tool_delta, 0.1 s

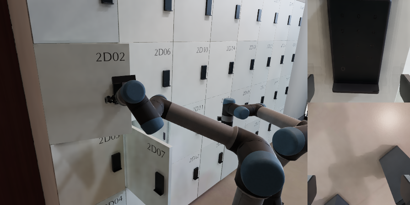R 494 681 1284, -1 100 -5, 100 1 -3, 85. L -149 267 901, -30 36 89, 94 -3 33, 85. Camera 888, 0 30 95, 100 0 0

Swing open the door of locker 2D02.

R500500500 L476529510506489475501
